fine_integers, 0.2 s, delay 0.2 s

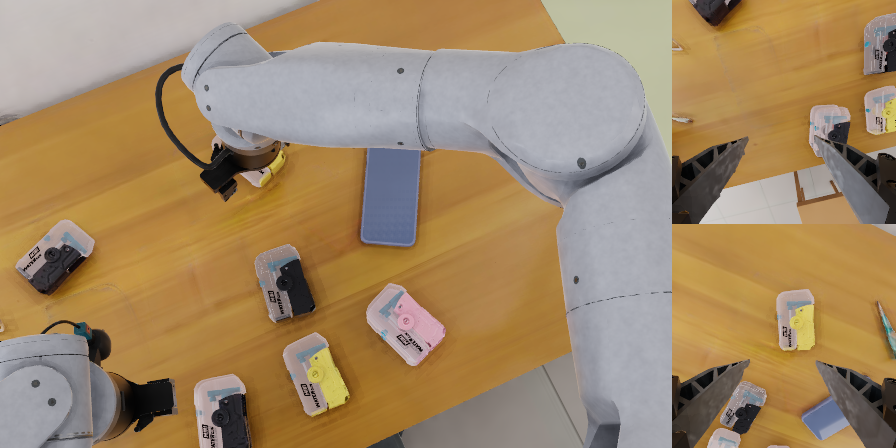R 482 -67 83, 5 2 -100, 37 -93 0, 77. L 258 177 117, 0 0 -100, -26 -97 0, 78. Camera 143 -25 987, 24 -11 -96, -41 -91 0
48185,-6726,8300,-30705,-5934,-774,7721,25807,17669,11670,-31132,4123,75,7809

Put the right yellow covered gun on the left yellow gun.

50891,-6889,7489,-30594,-6619,-636,7792,25809,17663,11676,-31130,4116,75,7840
